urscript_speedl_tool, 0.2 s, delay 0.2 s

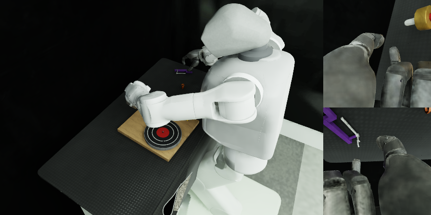R 187 986 1367, -28 95 11, 35 21 -91, 46, tips -47 -68 199, -43 -123 198, -21 -77 97, -3 -80 91, 17 -87 79. L -147 942 1044, 7 24 97, -2 97 -24, 18, tips -42 87 193, -41 112 193, -20 80 101, 0 82 92, 19 85 84. Camera 1086, 1 71 70, 100 -1 0

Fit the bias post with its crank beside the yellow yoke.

speedl(in_tool([0.103, -0.064, 0.096, -0.10, 0.02, 0.59]), a=5) # right
rq_move(126) # right
set_thumb([0.000, 0.000, 0.000]) # right
set_index([0.000, 0.000, 0.000]) # right
set_middle([0.000, 0.000, 0.000]) # right
set_ring([0.000, 0.000, 0.000]) # right
set_little([0.000, 0.000, 0.000]) # right
speedl(in_tool([0.000, 0.000, 0.000, 0.00, 0.00, 0.00]), a=5) # left
rq_move(204) # left
set_thumb([0.000, 0.000, 0.000]) # left
set_index([0.000, 0.000, 0.000]) # left
set_middle([0.000, 0.000, 0.000]) # left
set_ring([0.000, 0.000, 0.000]) # left
set_little([0.000, 0.000, 0.000]) # left
